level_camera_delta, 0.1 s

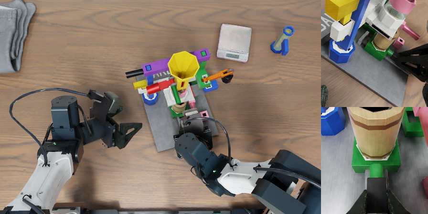R 72 890 248, -22 60 77, 96 1 28, 18. L -87 806 248, 77 46 44, 63 -41 -66, 90. Camera 925, 0 95 33, 100 0 0

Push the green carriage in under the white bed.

R496494513505499502496 L500500500500500500501
